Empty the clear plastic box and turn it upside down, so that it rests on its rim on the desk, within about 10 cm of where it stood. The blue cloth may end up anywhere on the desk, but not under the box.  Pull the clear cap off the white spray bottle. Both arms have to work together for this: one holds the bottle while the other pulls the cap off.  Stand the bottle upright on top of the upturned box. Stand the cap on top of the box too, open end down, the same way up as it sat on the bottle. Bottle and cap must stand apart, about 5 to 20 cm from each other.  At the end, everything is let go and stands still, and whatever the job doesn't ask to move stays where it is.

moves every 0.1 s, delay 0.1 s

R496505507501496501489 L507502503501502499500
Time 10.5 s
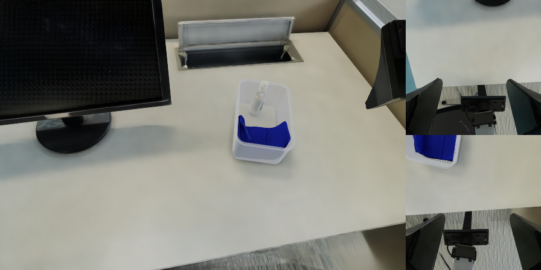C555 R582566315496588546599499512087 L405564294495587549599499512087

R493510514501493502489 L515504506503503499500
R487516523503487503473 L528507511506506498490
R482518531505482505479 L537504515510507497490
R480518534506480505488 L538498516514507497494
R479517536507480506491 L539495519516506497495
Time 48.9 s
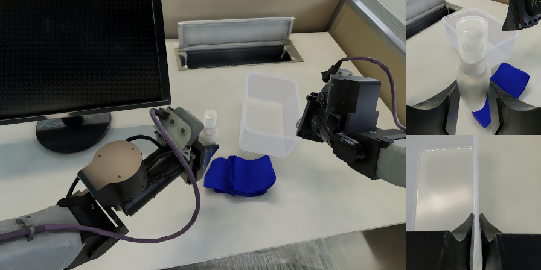C555 R571616342508558581598511483007 L510596313570503572572500430036

R501483513496502531494
R499487511495500531494
R497488507494497531494
R494487506494495531494
R492486504494494532494
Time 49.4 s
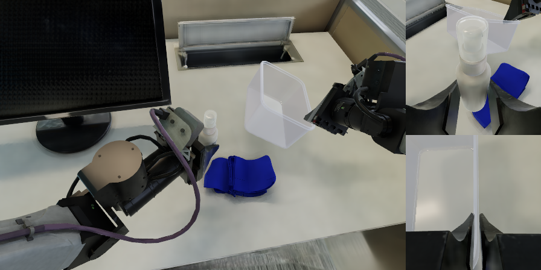C555 R576614345494564576590537476007 L510596313570503572572500430036

R491486502494494532494
R490487500494494532494
R489487499494495532494
R487488497494496532494
R486487496494496533494
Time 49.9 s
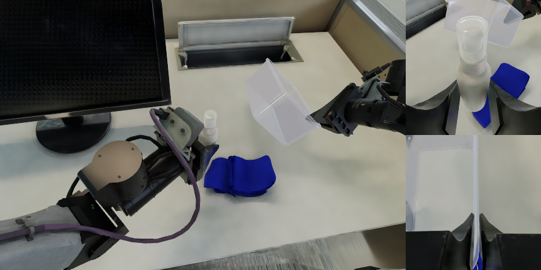C555 R577615345471566569574561473007 L510596313570503572572500430036

R485487495494497533494
R485487495495497533494
R484486494495497533494
R483486493494497534494
R481487492493497533494
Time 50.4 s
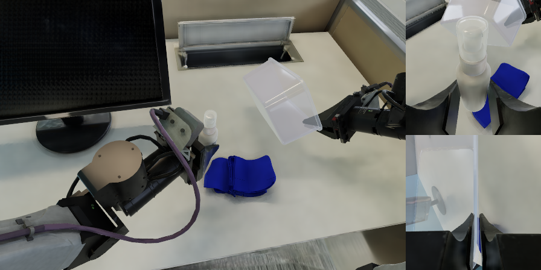C555 R574617343448558562548581465006 L510596313570503572572500430036

R480488491492497533494
R479488490491497533494
R479488489490496533494
R480486490488497532494
R480483490487497532494
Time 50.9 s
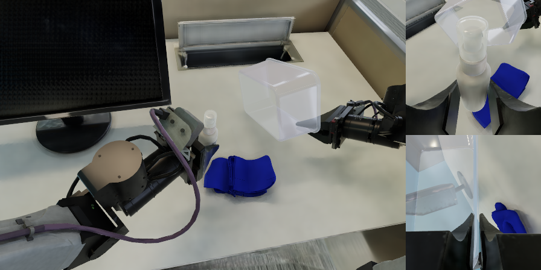C555 R569617340432547557523587456006 L510596313570503572572500430036

R479481491485497530494
R479481491483497529494
R479481492480497526494
R478481492477497524494
R479481492474498522494
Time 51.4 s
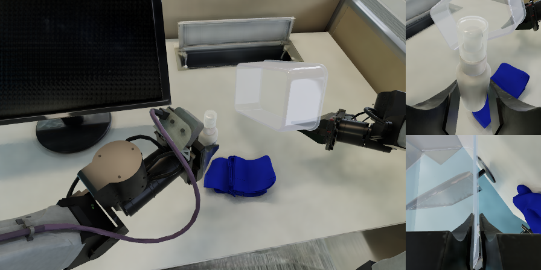C555 R563615339421536550498579439006 L510596313570503572572500430036

R481480493472498522494
R482479495470499521494
R483479495470499520494
R482480494469499519494
R483480494468500519494
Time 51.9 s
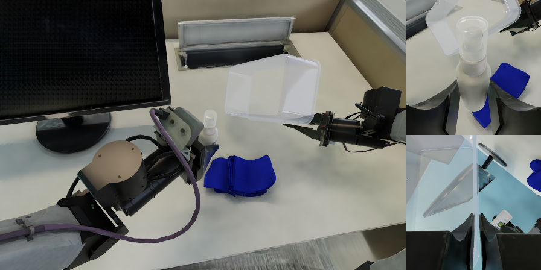C555 R557612338417537542487560421006 L510596313570503572572500430035

R483480494467500518494
R483480495467500517494
R484480495467500517494
R484481495466501516494
R486488494470501515494
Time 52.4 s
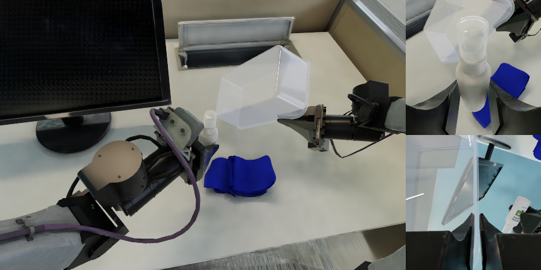C555 R552609337413539530480528406006 L510596313570503572572500430035

R488493494475501514494
R491497495480501512494
R493495496484500511494
R494496496488500510494
R494499496489499509494
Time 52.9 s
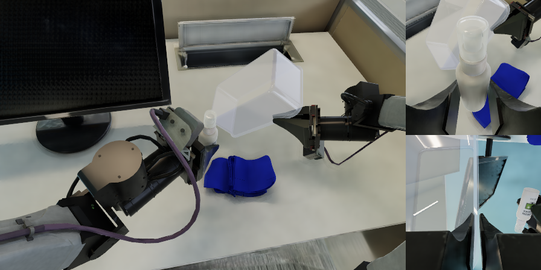C555 R549610337411539525477509403006 L510596313570503572572500430035

R495502496490499508494
R495502496491499507494
R496502496492499505494
R496501496492500504494
R496501496492500504494
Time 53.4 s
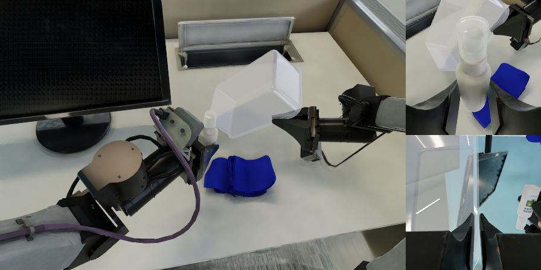C555 R549610337410536523477506403006 L510596313570503572572500430035

R496501496492500504494
R496501496493499504494
R496501496493499504494
R497501496494500503494
R498500497495500502494
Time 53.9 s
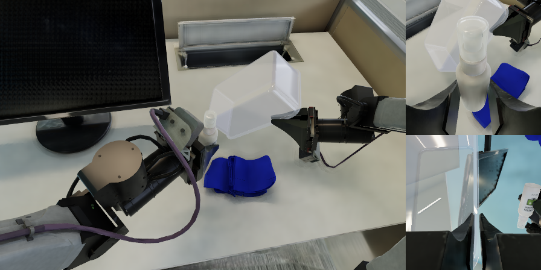C555 R548610336409535523477503403006 L510596313570503572572500430035

R499500497496500501494
R500500498
hold
hold
hold
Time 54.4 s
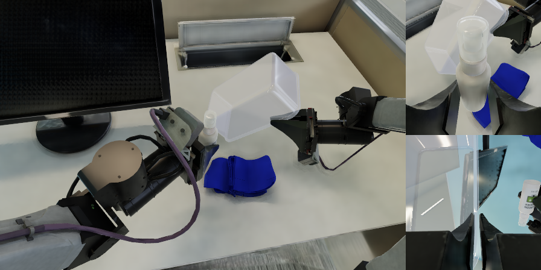C555 R548610335408534521477498403006 L510596313570503572572500430035

hold
R501500501501500499514
R501500501501500499514
R501500501501500499512
R501499502
R501499502
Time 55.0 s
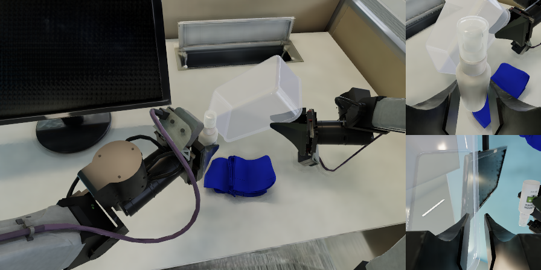C555 R548611335408534520477496403019 L510596313570503572572500430035

R501499502
R505498504502500499519
R509498507501500498519
R515498509502499496536
R520500509502499495526
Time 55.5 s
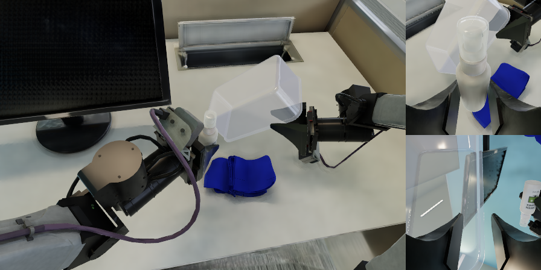C555 R548610336409535520478498403038 L510596313570503572572500430035

R522506506507496492516
R521512501512493490500
R519516498516490488500
R519517496518489487500
R519516497519488487500
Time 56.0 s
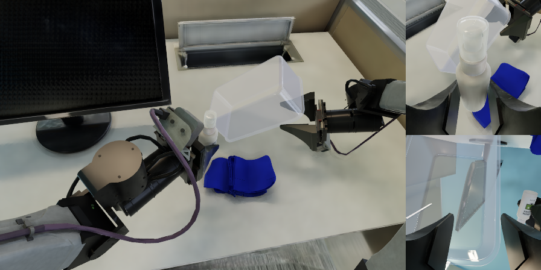C555 R556613342412542520484514402063 L510596313570503572572500430035

R519515498521488488500
R517514500521487490500
R516513501522486492500
R515512502522486493500
R515511502523486494500
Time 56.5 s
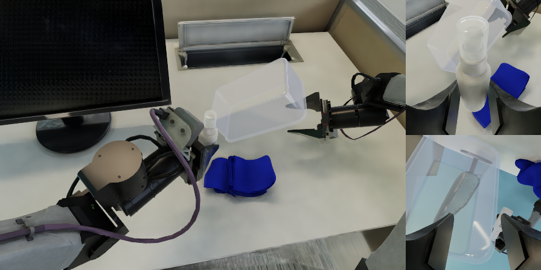C555 R563618344415548519502540409063 L510596313570503572572500430035

R515510501523486494491
R515510502523486494491
R513509502523487496489
R511509501523487497494
R509508501523487499491
